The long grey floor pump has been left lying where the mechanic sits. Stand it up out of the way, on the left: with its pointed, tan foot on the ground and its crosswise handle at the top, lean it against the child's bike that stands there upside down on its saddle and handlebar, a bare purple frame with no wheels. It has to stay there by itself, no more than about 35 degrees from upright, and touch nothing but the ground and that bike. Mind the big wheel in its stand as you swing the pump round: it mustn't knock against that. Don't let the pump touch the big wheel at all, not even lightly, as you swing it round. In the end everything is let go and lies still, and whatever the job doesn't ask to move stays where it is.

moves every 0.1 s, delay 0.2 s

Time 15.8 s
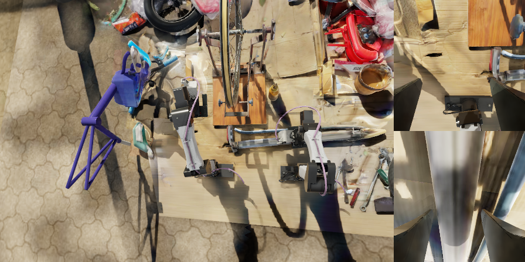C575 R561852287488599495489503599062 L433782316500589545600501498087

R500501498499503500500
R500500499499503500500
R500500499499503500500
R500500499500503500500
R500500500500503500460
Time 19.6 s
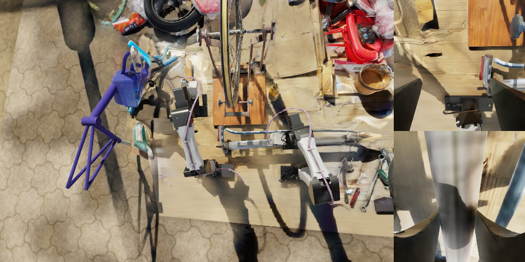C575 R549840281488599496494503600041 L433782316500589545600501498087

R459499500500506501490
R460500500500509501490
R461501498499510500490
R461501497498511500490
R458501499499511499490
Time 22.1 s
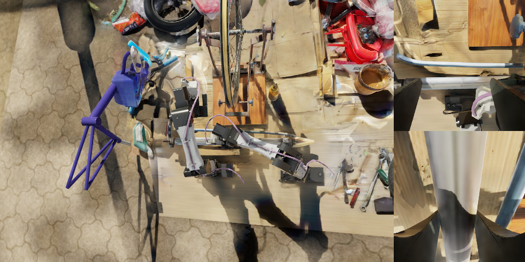C575 R473836282484599499502501600041 L433782316500589545600501498087

R467507507503503500490
R470511507503503499490
R472513508502503499490
R470515511503503499490
R480512508502503499490
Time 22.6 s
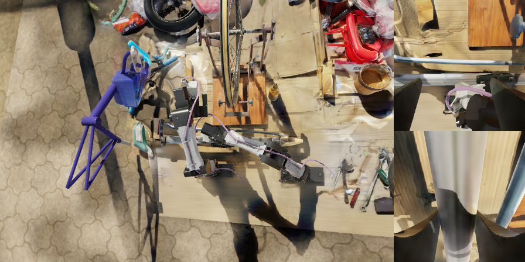C575 R459839285484599499503501600041 L433782316500589545600501498087

R487512506502502499490
R490512506502502499490
R490513506503502499490
R491513505503502499490
R492511505503502500490
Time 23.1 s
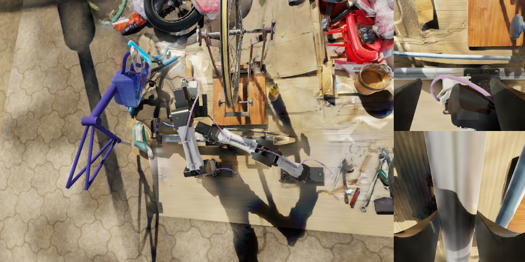C575 R453844287485599499503501600041 L433782316500589545600501498087

R493510505503502500490
R494509505503502501490
R495508504503502501490
R497510503503502500490
R499512502502502499490
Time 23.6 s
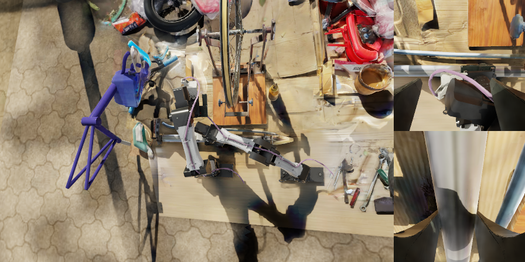C575 R451847288484599499503501600041 L433782316500589545600501498087

R501512502502502498490
R502512501502502498490
R503511501502502498490
R503510501502502498490
R504510500501502497490
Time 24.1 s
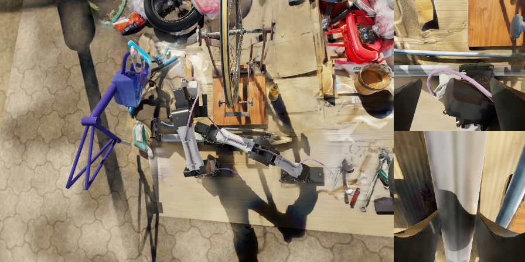C575 R450848288483599500503500600041 L433782316500589545600501498087

R505511500501502497490
R505510500501502497490
R504509500501502497490
R503505500
R502503500
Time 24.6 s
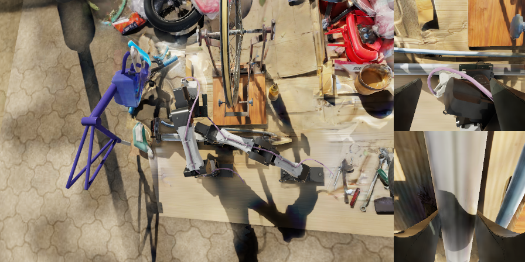C575 R450849288484599501504500600041 L433782316500589545600501498087

R502503501
R502503501
R502503501
R502503501
R502503501
R502503501
R502503501
R502503501
R502503500
R502503500500500499521
R502503500500500499521
R502503500499500500519
R501503498
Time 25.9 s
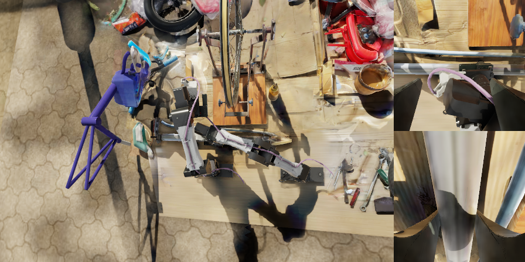C575 R450849289485599503505498600051 L433782316500589545600501498087

R500503497
R500502497
R500501497
R502491497 L501500499500494497500
R503480497 L503499499501488495500
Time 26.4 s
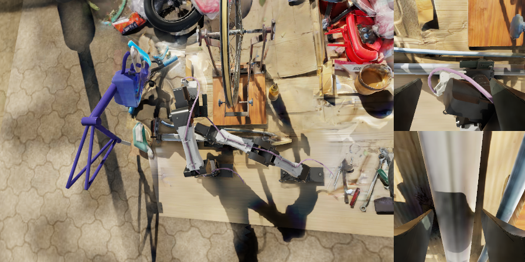C575 R451850289485599503506498600061 L433782316500589545600501498087

R512469494 L504501496501482492500
R515458493501499503500 L504502493501478491500
R511458495502499505500 L503500493501482493500
R518459494502499505500 L502498492503483495494
R528467491501499503500 L500498490503483495494
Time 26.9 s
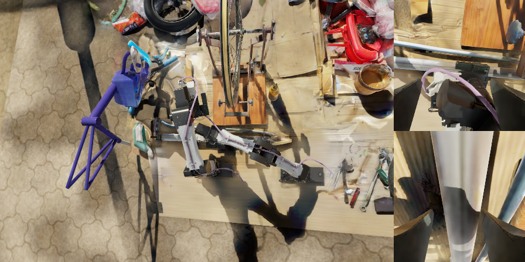C575 R455846287489599501506499600061 L435784316500590543599494513087

R537471488 L499500488502482495500
R525474493501499504500 L498499491502485496500
R524475496502499505500 L496501491502484497500
R529477496501499504500 L495503490502483497500
R539477494501499503500 L494504488501482496500
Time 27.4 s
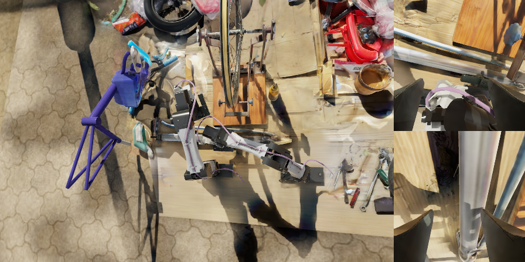C575 R467837281488599502505499600061 L436786313499591542594487531082

R526479498501499504500 L494501491502485497500
R526479500501499505500 L494503491502485497495
R531481500501498504500 L494505490502484497495
R540480499501498503500 L494507487501482496500
R527480501501498504500 L495504490501485498500
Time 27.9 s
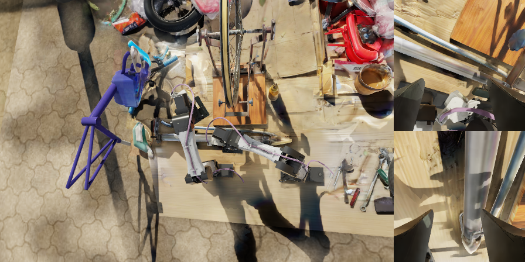C575 R481833279488599501506499600061 L436789309497591541586482547077

R528481502501498503500 L495505490501485498500
R535484502 L494508490501484497500
R543484502 L494511487500482496500
R530484503500498502500 L495507490500486498500
R529485503501497503500 L496508491500485498495
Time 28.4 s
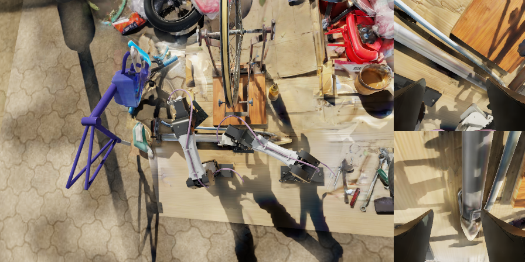C575 R495827279487599502507499600061 L435794306495593537576479562077

R534487504500497502500 L496511490500484497495
R543486504500497502500 L496515488499482496500
R530486504501497502500 L496509491500485498500
R529488503501496502500 L498511491500485498500
R533490504500496502500 L499515490499484498500
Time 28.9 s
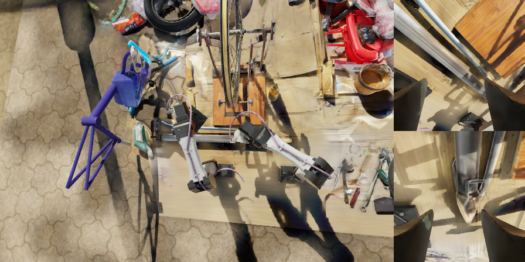C575 R510823281486599503508498600061 L435799302494594533563478574073

R542489505500497502500 L501520487498483496500
R530489503501496502500 L499514491499486498500
R527490503501495502500 L503519490497485497500
R531492503499495501500 L508526489496483496500
R532492503500496501500 L510528488495483496495
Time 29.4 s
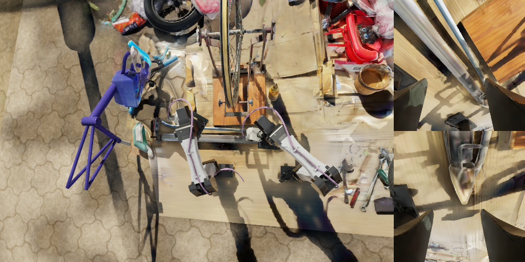C575 R522820283485599503508498600061 L437807298494596528550479584073

R525492502501495502500 L514529488494485497493
R520493501501494503500 L517528489494486497495
R518494500500495502500 L518529489493487497500
R514495499500496502500 L513522492495488499500
R507496498500496502500 L511518494496488500500
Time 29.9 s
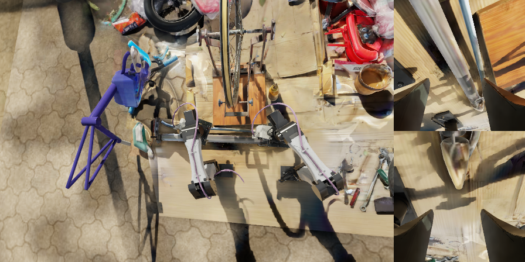C575 R533818285485599503508498600061 L444820293497599515534487593067

R503497497500497502500 L509514495497489501500
R501497496500497501500 L507513495497489501500
R502497496 L505511496498490502500
R502497496 L504509496498492502500
R502497496 L503508497499493502500
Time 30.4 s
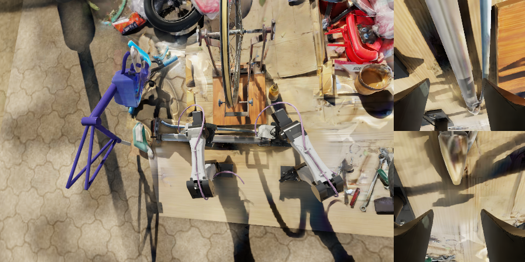C575 R535818286485599503506498600061 L448826290498600507524493597067

R501497497 L503507498499494502500
R500498498 L503507498499494502500
L502507499499491502500
L501507500499486502500
L499505500500489502500
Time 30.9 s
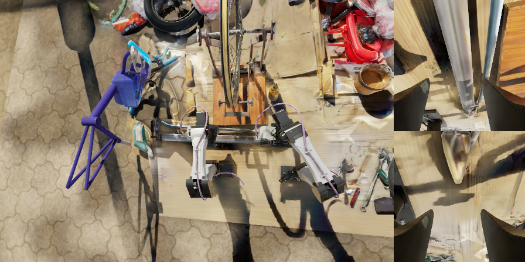C575 R535817284484599503504498600061 L451830289497600504516497599067

L498503500500492502500
L498502500500496502500
L498501500500498502500
L498501500
L498501500
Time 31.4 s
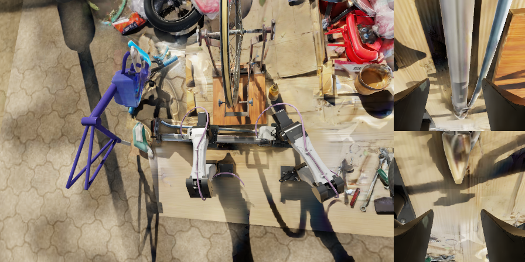C575 R535817284484599502504498600061 L451830289497600503507498600067

L498501500
hold
hold
hold
hold
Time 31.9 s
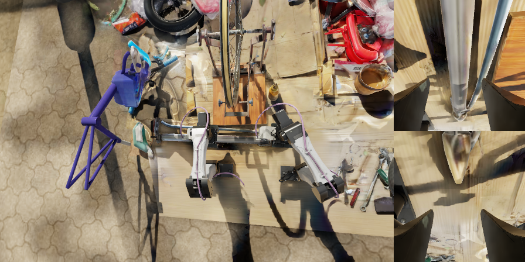C575 R535817284484599502504498600061 L450831289495600502506498600067

hold
L501515501
L500527503
L501532500
L500521498
L500518498
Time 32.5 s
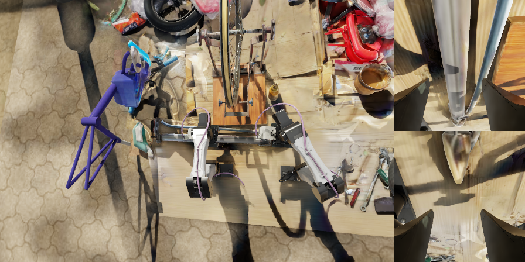C575 R535817284484599502504498600061 L451836291495600505506496600067

L500516500
L499518498
L499515498
L499512498
L499510499
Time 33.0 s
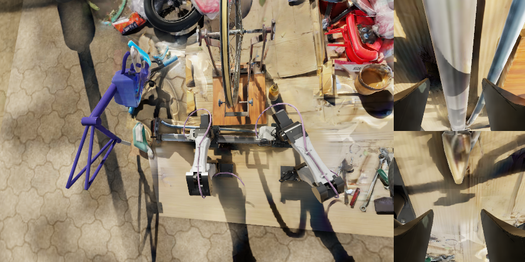C575 R535817284484599502504498600061 L451844291495600504506497600067

L499509499
L499509499
L499509498
L499508499
L499505499
